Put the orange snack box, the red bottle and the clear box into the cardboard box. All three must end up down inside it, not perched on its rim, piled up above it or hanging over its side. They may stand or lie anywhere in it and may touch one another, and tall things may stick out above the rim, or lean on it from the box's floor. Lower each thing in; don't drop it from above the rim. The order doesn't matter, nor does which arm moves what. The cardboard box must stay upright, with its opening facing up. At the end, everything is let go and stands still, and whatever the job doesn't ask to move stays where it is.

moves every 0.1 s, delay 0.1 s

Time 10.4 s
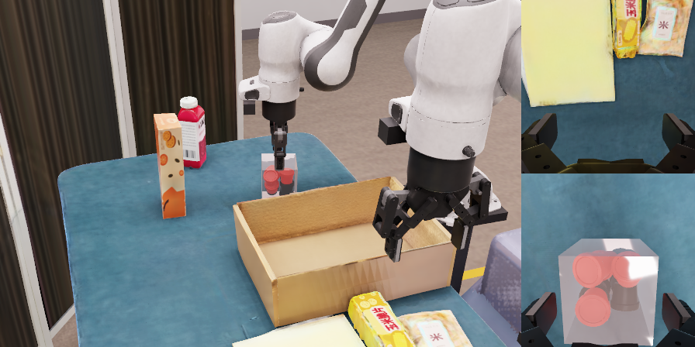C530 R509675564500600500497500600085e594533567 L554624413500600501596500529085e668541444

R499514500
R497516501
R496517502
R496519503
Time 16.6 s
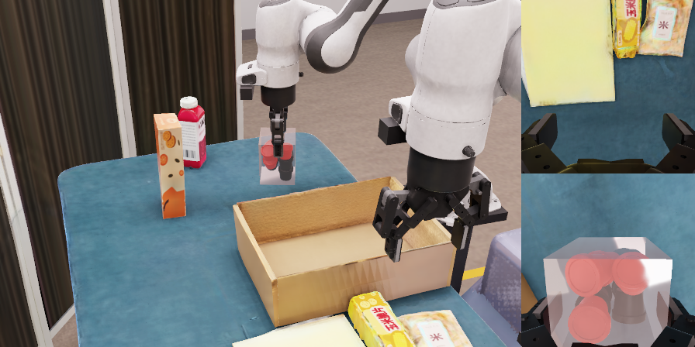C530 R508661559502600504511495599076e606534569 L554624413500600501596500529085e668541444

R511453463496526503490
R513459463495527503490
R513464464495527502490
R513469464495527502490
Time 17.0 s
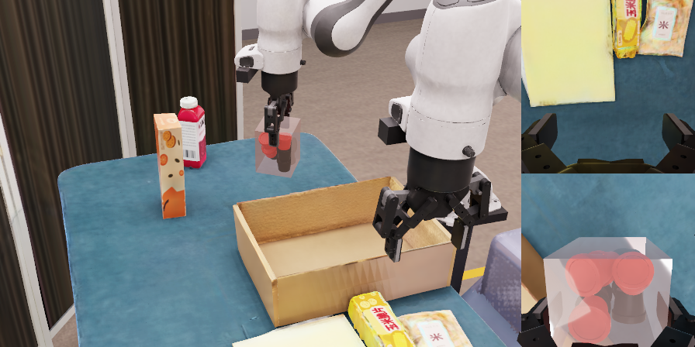C530 R509650548501600505536495593076e613535569 L554624413500600501596500529085e668541444

R512471464495527501490
R512473464495527501490
R512474464496527501490
R512475463496527501490
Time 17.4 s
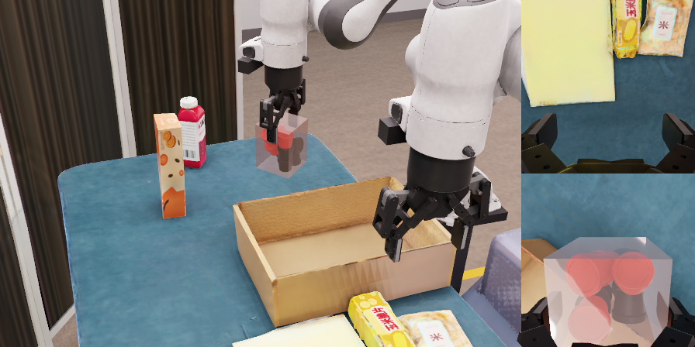C530 R511644538501600504559496581076e616535567 L554624413500600501596500529085e668541444

R512476462496527501490
R512477460495527501490
R512478458495527501490
R512481456496526501490
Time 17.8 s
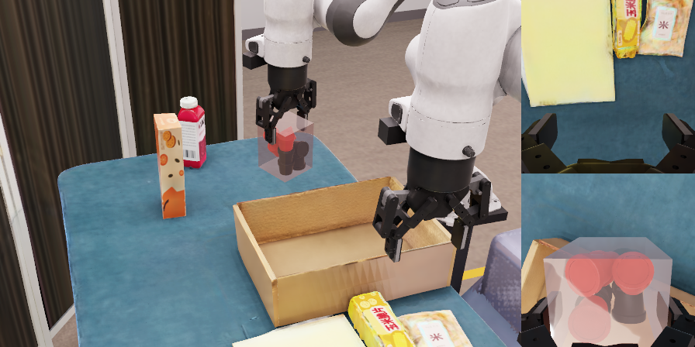C530 R512639526500600504578498562076e617535565 L554624413500600501596500529085e668541444

R512484453496525500490
R511489464496519499490
R509498467496516499490
R507507468496515498490
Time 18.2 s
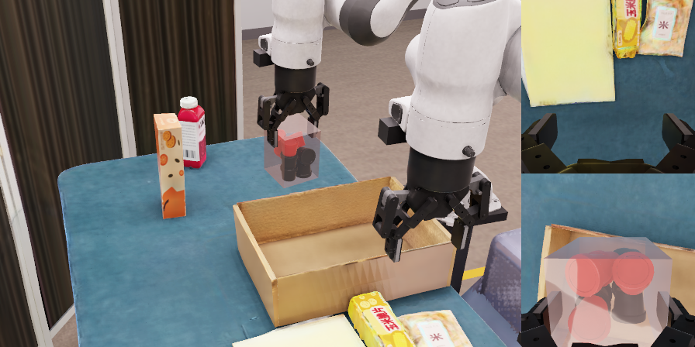C530 R515636515499600503589500547076e618535563 L554624413500600501596500529085e668541444

R505523475496513498490
R502536481496509499490
R500543488496507499490
R501550493496505499490
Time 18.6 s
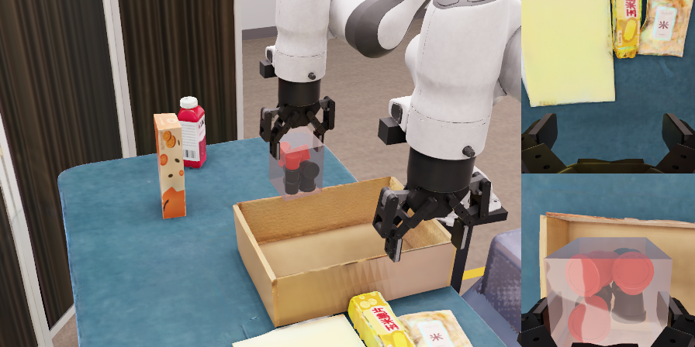C530 R516641509499600503593500537076e614534560 L554624413500600501596500529085e668541444

R502551496496504499490
R502551497496503499490
R502538497497503500490
R502538497497503500490
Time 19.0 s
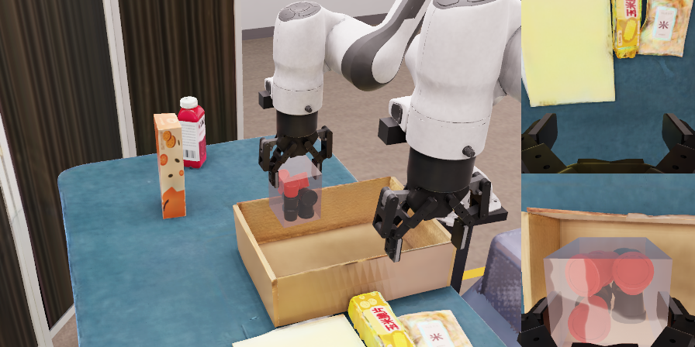C530 R516656508500600503593499536076e605533556 L554624413500600501596500529085e668541444

R501539498497503500490
R501537499497503501490
R501537500497503501490
R501534501497503501490
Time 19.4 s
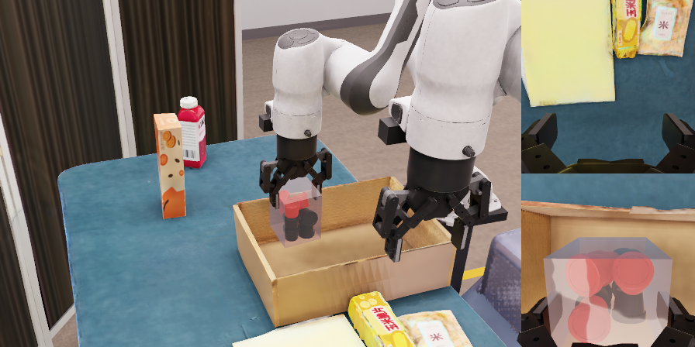C530 R516667507501600502593498536076e596533552 L554624413500600501596500529085e668541444

R500527501498503501490
R499522502498503501490
R499517502498503501490
R498514503498503502490
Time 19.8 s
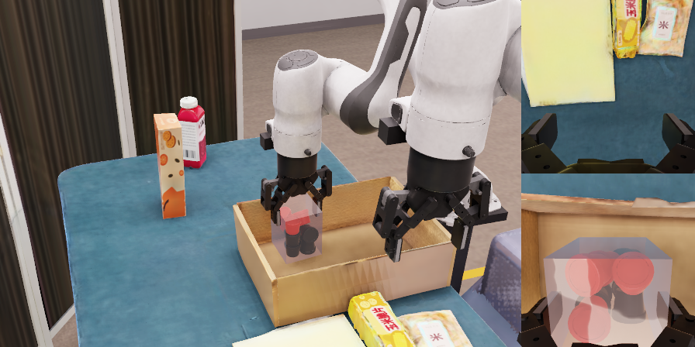C530 R517676507502600502593498536076e589533548 L554624413500600501596500529085e668541444

R498511503498503502490
R498510504498502502490
R498509504499502502490
R498509504499502502490
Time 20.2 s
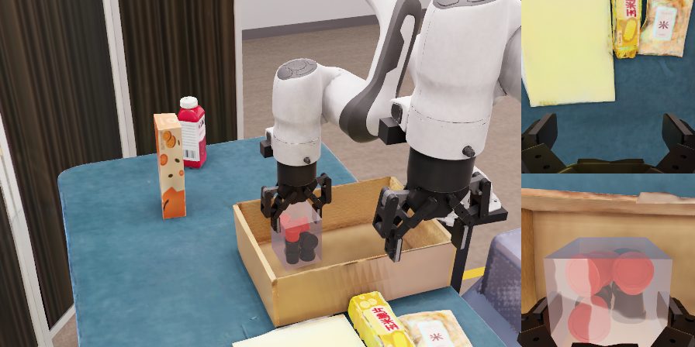C530 R517680507502600501593498536076e585534546 L554624413500600501596500529085e668541444

R498509505499502502490
R498508505499502502490
R498508505499502502490
R498508505499502502490
R498508505499502502514
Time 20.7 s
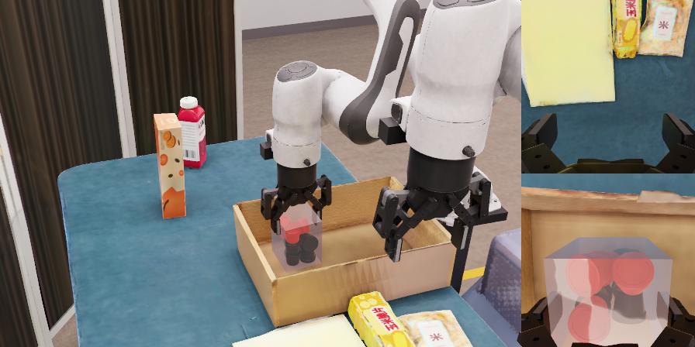C530 R517681507502600501593498536076e584534546 L554624413500600501596500529085e668541444

R498508505499502502509
R498508505499502502509
R498508505499502502506
R498506505499502502500
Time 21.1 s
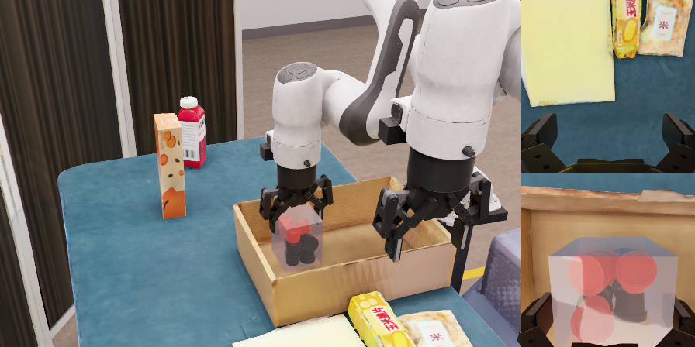C530 R517682506502600501593498535085e583534546 L554624413500600501596500529085e668541444

R498502505
R498499504
R499497502
R500496501
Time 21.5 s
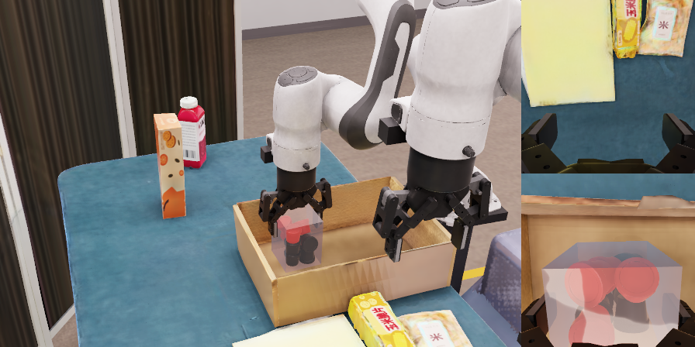C530 R516684508501600500594499534085e582535545 L554624413500600501596500529085e668541444

R500497501
R501497501
R501497501
R501497501
R501497501
R501497501
R501497501
R501497501
R501497501
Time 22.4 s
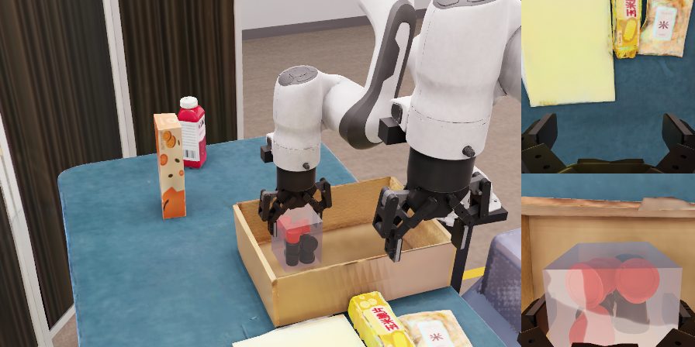C530 R516683508500600500594500534085e582535545 L554624413500600501596500529085e668541444

R501498500
R500498500
hold
hold
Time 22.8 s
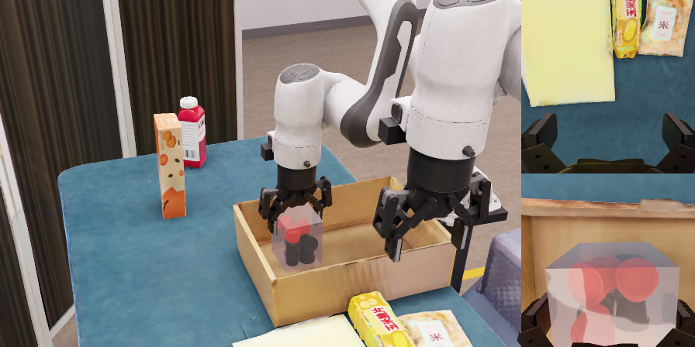C530 R516682508500600500594500534085e584534546 L554624413500600501596500529085e668541444

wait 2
R501490500
R501480500
R500465500
R499452500
R494448507
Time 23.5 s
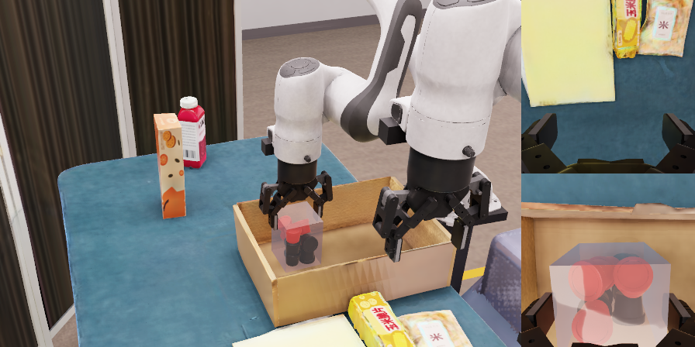C530 R516677509500600501594499534085e589533548 L554624413500600501596500529085e668541444

R489449515499501500500
R483459525
R478468533498501499500
R475475537
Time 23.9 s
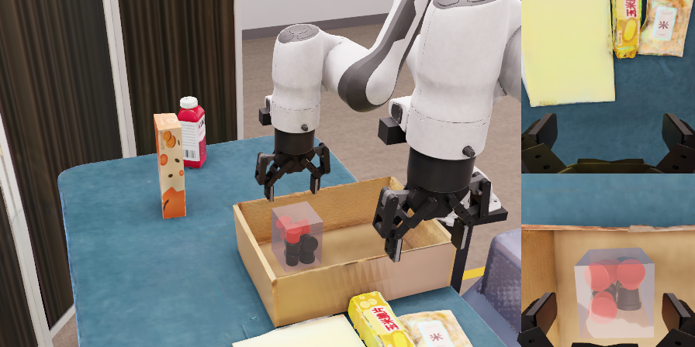C530 R514664513498600501595501532085e600532553 L554624413500600501596500529085e668541444

R479483529499500498500
R478485529
R477486530499499498500
R475485534499499498500
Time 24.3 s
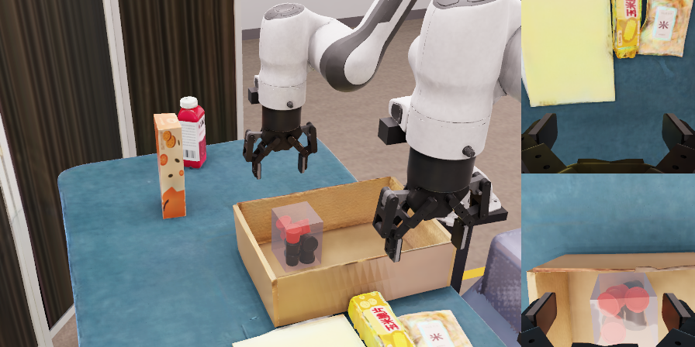C530 R507658524498600501596501529085e603532556 L554624413500600501596500529085e668541444

R478487529
R477487531499500498500
R476488532
R473488536500500498500
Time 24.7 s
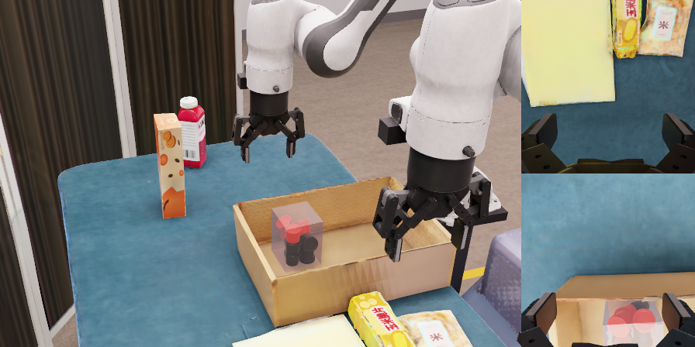C530 R502655532498600500596501527085e602532557 L554624413500600501596500529085e668541444

R477491530
R475492531
R473494533499499497500
R469495537499500497500
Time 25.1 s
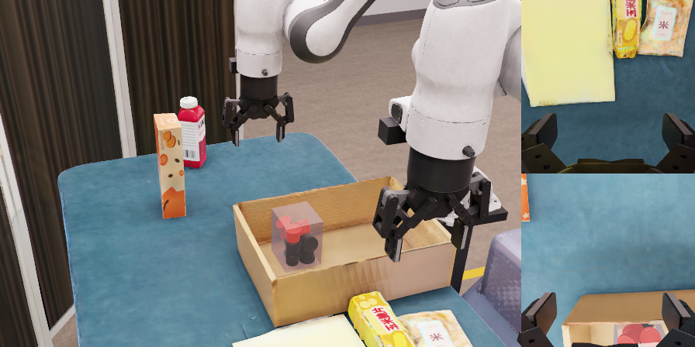C530 R496650543498600500597502524085e602532558 L554624413500600501596500529085e668541444

R472499531500500497500
R470501533500499496500
R469503534500499496500
R466502538500499496500
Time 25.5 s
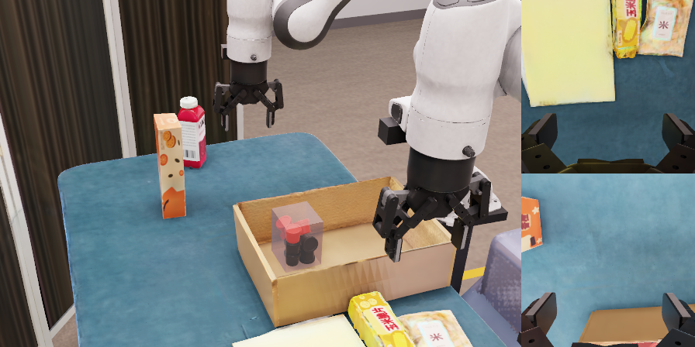C530 R491647552497600500598503521085e600532558 L554624413500600501596500529085e668541444

R469503533500499496500
R469503535500499496500
R468504536500500496500
R465503539500500497500
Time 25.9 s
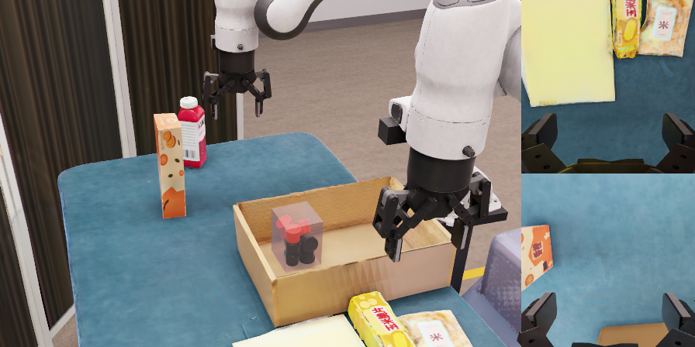C530 R484645563498600500598502519085e594533559 L554624413500600501596500529085e668541444

R469504533500499497500
R469505534499499497500
R468505535499499496500
R465505538499500497500
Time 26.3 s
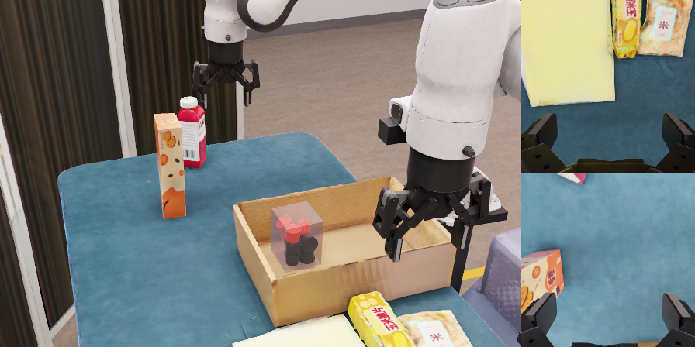C530 R478643574498600502599502517085e588533559 L554624413500600501596500529085e668541444

R469506531498500497500
R467507532498500497500
R466507533497500497500
R463507536496500497500
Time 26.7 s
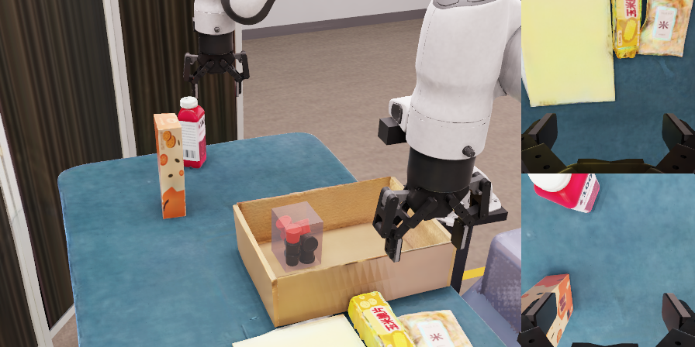C530 R472642584498600503599501514085e582534560 L554624413500600501596500529085e668541444

R467507529496499498500
R466509531496499498500
R466510530496499498500
R466510530496499498500
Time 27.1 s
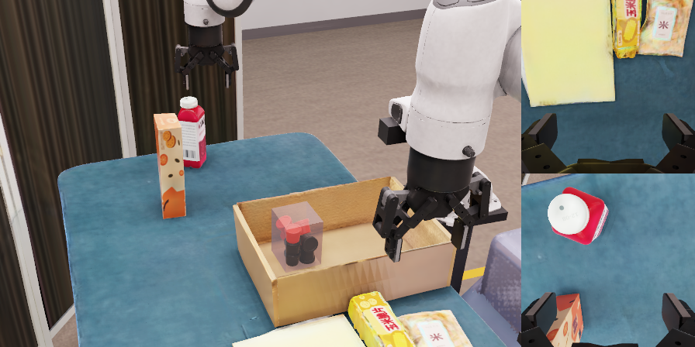C530 R466641594499600503599501513085e574536561 L554624413500600501596500529085e668541444

R467510528497499498500
R472511519497499498500
R474513515496499498500
R477514511496498498500
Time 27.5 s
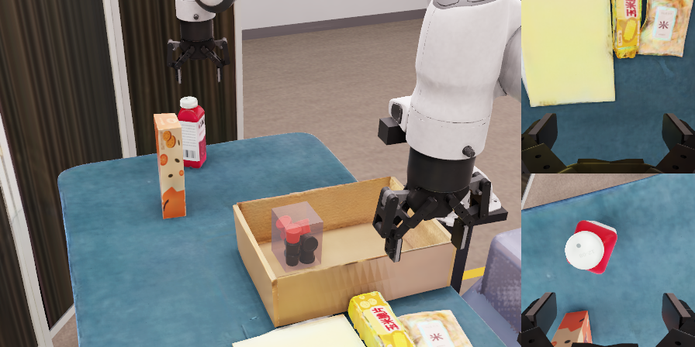C530 R461641602499600504599500511085e568539562 L554624413500600501596500529085e668541444

R478514511496498499500
R479514510496498499500
R481513509496498499500
R481513508496498499500
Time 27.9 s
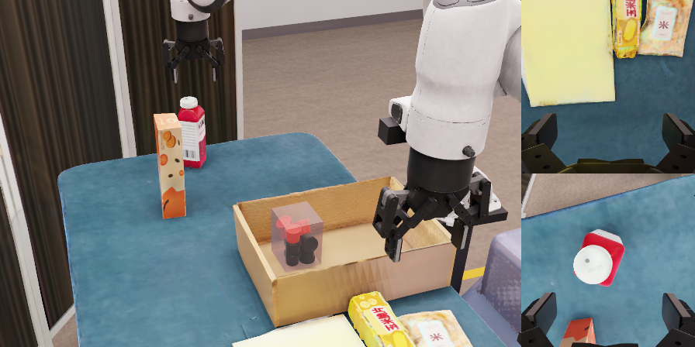C530 R458642606500600503599500510085e564540563 L554624413500600501596500529085e668541444

R482513507496497499500
R482513507496497499500
R483513505496497499500
R484512503496498500500
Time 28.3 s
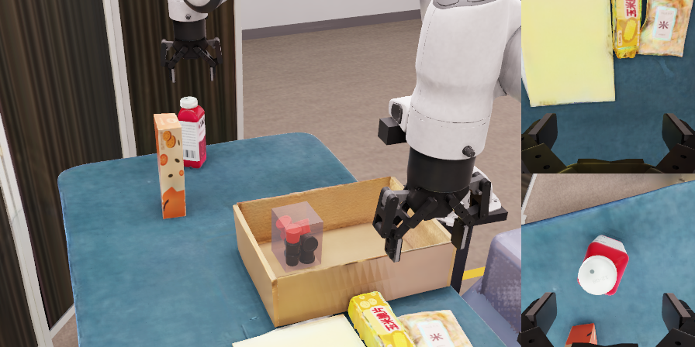C530 R457643608500600503599499510085e562541563 L554624413500600501596500529085e668541444

R485511501496498500500
R487510499496498500500
R487510499496497500500
R488510499496497500500
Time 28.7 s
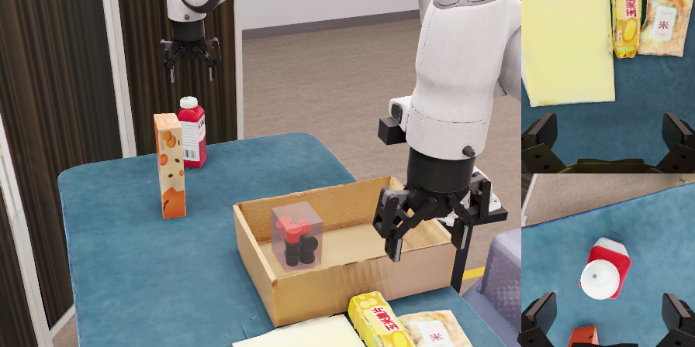C530 R456643609500600503600500510085e561542563 L554624413500600501596500529085e668541444

R488510499496497500500
R489510500497498499500
R491509500
R494506499
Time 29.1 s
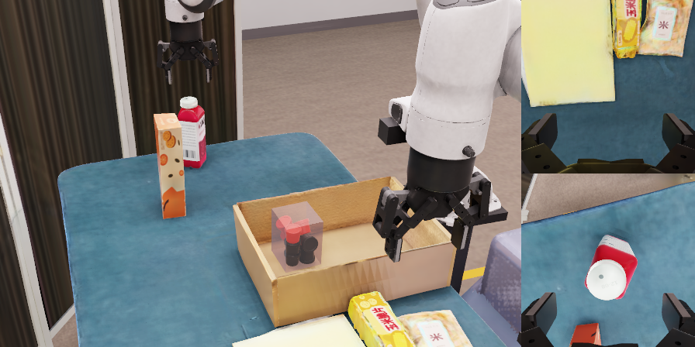C530 R454645609500600500599500512085e558544564 L554624413500600501596500529085e668541444

R497502498
R500499498
R502496498
R503496498
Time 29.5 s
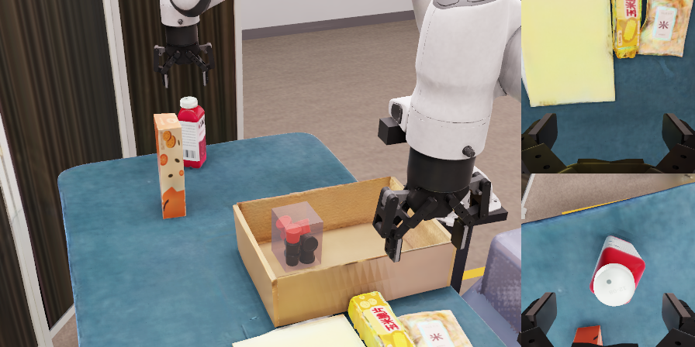C530 R452647609501600500599499512085e556545564 L554624413500600501596500529085e668541444

R504497498
R504498498
R504498498
R504498498
R504498498
R504498498
R504499498
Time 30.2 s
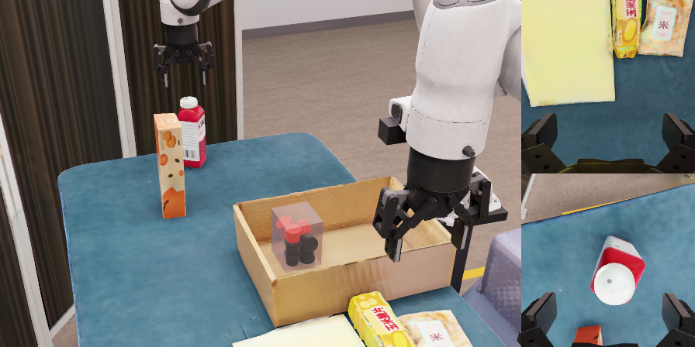C530 R452646609501600500599499512085e556545564 L554624413500600501596500529085e668541444

R504500498
R503500498
hold
hold
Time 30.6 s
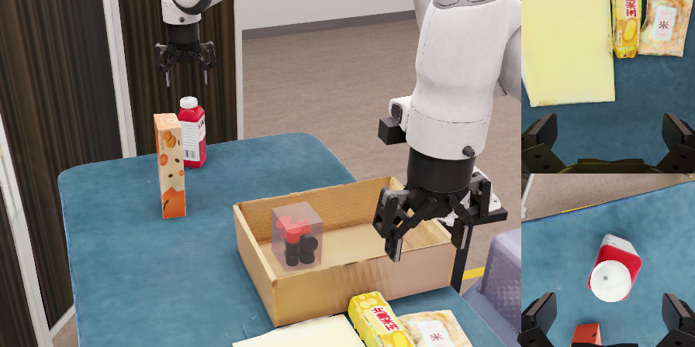C530 R453646608501600500599499512085e557544563 L554624413500600501596500529085e668541444

hold
R498501501
R498501501
R501501502501506500500
R504502503501513500500
R504505503501519500500
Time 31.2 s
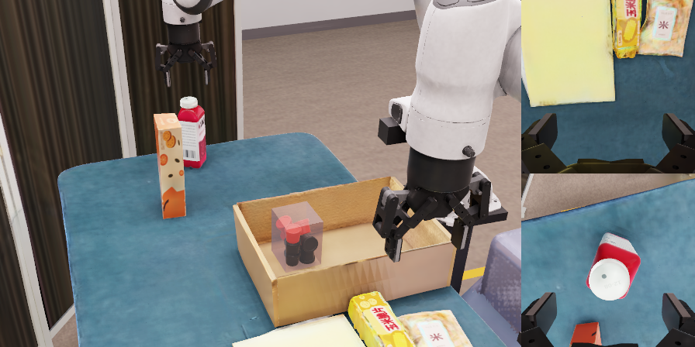C530 R454646608501600499600499509085e557544563 L554624413500600501596500529085e668541444

R504508503501521501500
R502511502501522501500
R500514501501522501500
R499518500500516501500
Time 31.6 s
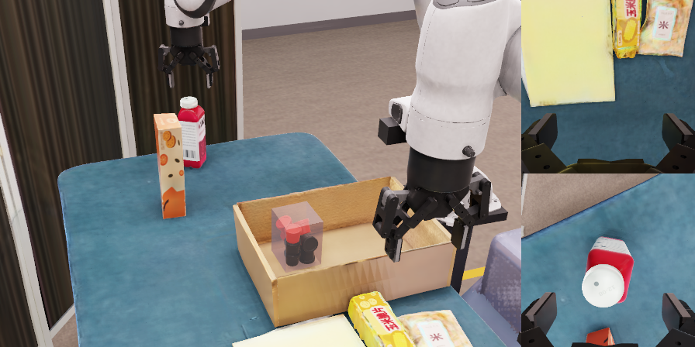C530 R456648609501600500599499488085e557544563 L554624413500600501596500529085e668541444

R497522501500510501500
R496531502500506501500
R495537503501504501500
R494533504501503500500
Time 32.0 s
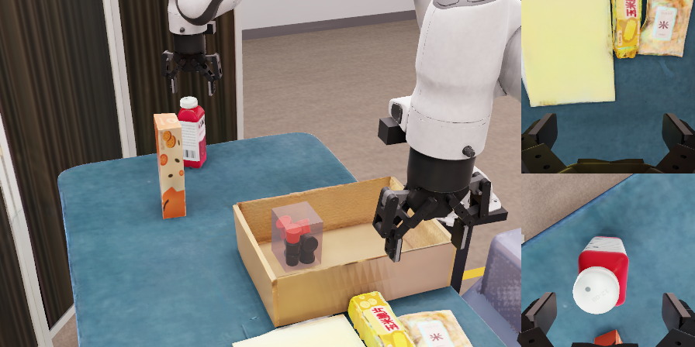C530 R457653608500600499598499481085e557544563 L554624413500600501596500529085e668541444

R493533504
R491530504
R490525503
R490524503
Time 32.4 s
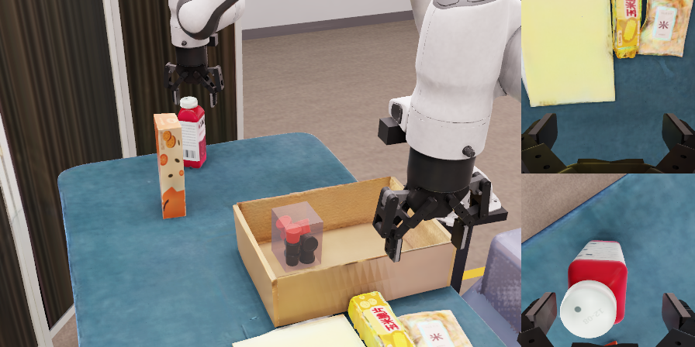C530 R457661608501600499598499480085e554546563 L554624413500600501596500529085e668541444

R491522502
R491521502
R491517502
R491517502
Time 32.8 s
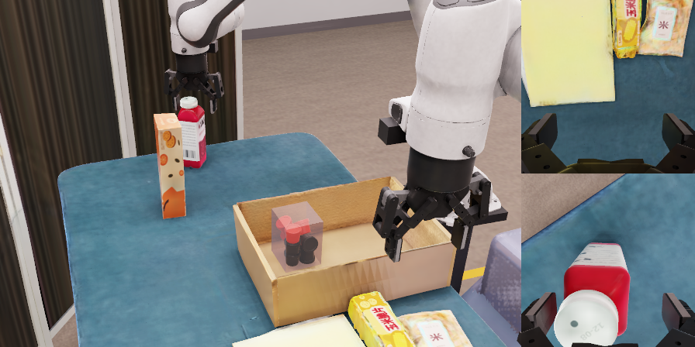C530 R457665608501600499598499479085e552547563 L554624413500600501596500529085e668541444

R491517502
R491518503
R491517503
R492516503
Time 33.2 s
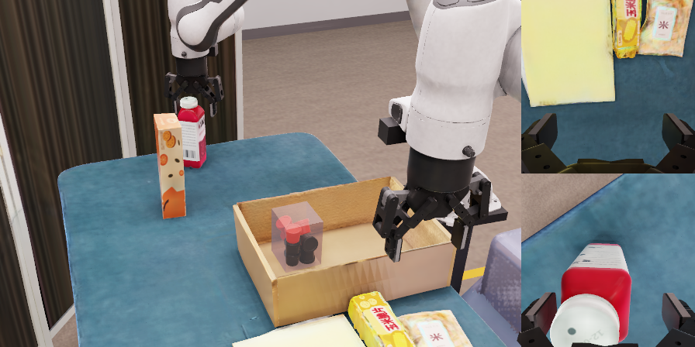C530 R457667608501600500598499479085e551548563 L554624413500600501596500529085e668541444

R492514503
R492512503
R491511503500499501460
R491510503500499501460
